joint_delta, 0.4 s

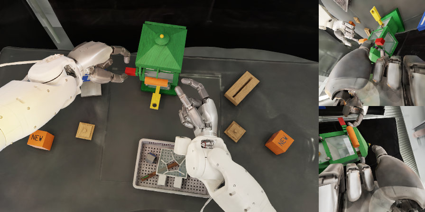R joints 24 -27 45 98 -36 -42 5, 527 -43 211, 64 71 29, -68 34 65, 43, tips -52 -68 200, -49 -121 200, -25 -77 96, -5 -80 91, 13 -87 82. L joints 112 -32 -53 72 -38 -13 18, 585 115 200, 3 -59 -81, 100 -5 7, 33, tips -47 74 196, -45 116 196, -25 77 98, -4 79 93, 14 85 83. Camera 237 13 950, 30 0 -95, 1 -100 0

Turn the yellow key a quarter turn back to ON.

R455527538534729509506502t500499500i500500500r500500500 L500500500500500500500503m500500500r500500500
